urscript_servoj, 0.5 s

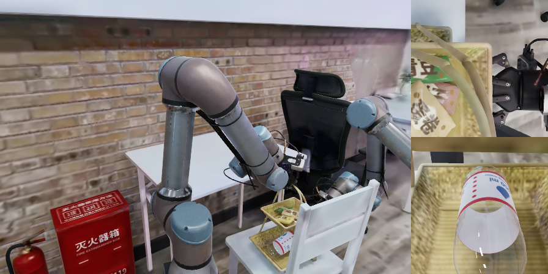R joints 115 -34 134 -206 -43 112, 246 -61 536, -14 73 -67, 98 19 0, 32. L joints 15 -83 136 -179 -98 93, 222 59 783, 0 -59 -81, 16 -80 58, 10. Camera -635 679 1355, 91 -26 -34, -27 -96 0
servoj([2.0154, -0.5986, 2.3458, -3.6026, -0.7541, 1.9630]) # right
rq_move(162) # right
servoj([0.2536, -1.4443, 2.3727, -3.1181, -1.7160, 1.6282]) # left
rq_move(225) # left

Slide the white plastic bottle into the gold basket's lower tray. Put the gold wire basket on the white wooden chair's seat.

servoj([2.0258, -0.5687, 2.3276, -3.6301, -0.7424, 1.9841]) # right
rq_move(254) # right
rq_move(255) # left
